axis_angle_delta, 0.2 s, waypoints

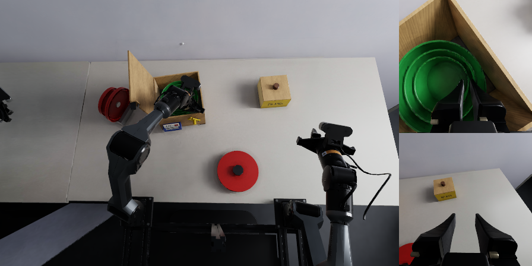R 244 -351 253, 74 -16 -65, -21 -98 1, 36. L 431 98 91, 37 -12 -92, -44 -90 -5, 11. Camera -1 1 1031, 30 5 -95, 1 -100 -5

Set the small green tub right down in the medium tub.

right rotation: -0.73 0.67 -0.14 0.1; gripper: 3.7
left position: -0.2 -0.1 0.2; rotation: -0.50 0.74 -0.45 0.4; gripper: 1.1
